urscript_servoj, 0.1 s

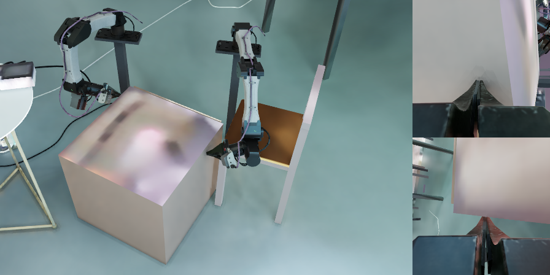R joints -17 162 79 -59 -56 -89, 234 -230 440, -18 92 -35, 59 -19 -79, 0. L joints 10 184 136 -30 72 12, 509 217 421, 24 -92 -30, -35 -37 86, 0. Camera 1708 303 1802, -68 -6 -73, -12 99 4
servoj([-0.2945, 2.8217, 1.3849, -1.0270, -0.9744, -1.5547]) # right
rq_move(255) # right
servoj([0.1820, 3.2039, 2.3726, -0.5243, 1.2561, 0.2143]) # left
rq_move(255) # left

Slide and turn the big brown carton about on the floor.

servoj([-0.2866, 2.8140, 1.3794, -1.0410, -1.0609, -1.5706]) # right
servoj([0.1398, 3.1979, 2.3406, -0.5481, 1.3058, 0.1828]) # left
